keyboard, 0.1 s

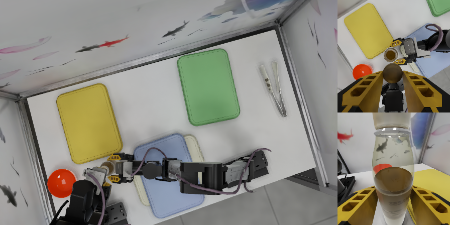R -225 1105 -131, -100 5 0, 0 0 100, 56. L -232 965 -168, 10 93 36, 97 -1 -23, 35. Camera 1212, 0 100 7, 100 0 0

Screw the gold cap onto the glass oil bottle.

R> x41 L> d1 w4 x4
